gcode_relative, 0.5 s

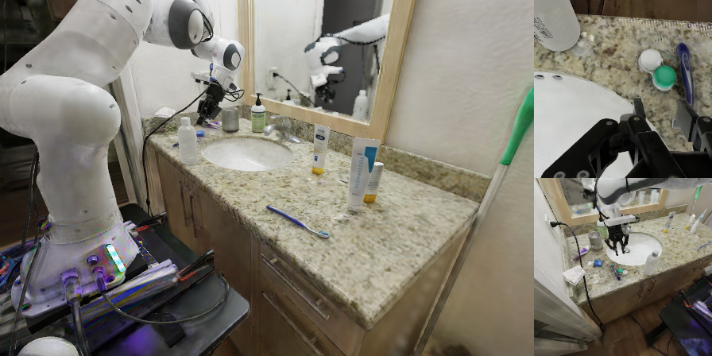R 521 359 93, -55 7 -83, 10 99 2, 36. Camera -77 -568 386, 65 61 -45, 68 -73 1

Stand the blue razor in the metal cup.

G91 G1 X-6.4 Y32.6 Z-19.4 A0.1 B0.8 C1.8 S36.3
